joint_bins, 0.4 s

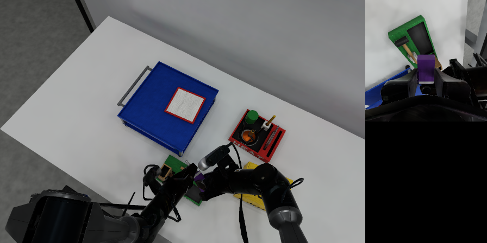R joints 23 118 -76 44 55 -64, 293 3 150, -16 55 -82, -88 30 37, 27. L joints -68 120 -39 -67 -64 -58, 305 52 145, 93 -9 -36, -31 32 -89, 7. Camera 167 1 835, 34 20 -92, 52 -86 0

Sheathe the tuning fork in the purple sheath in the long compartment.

128 128 128 127 128 127 0 130 127 130 129 125 124 58
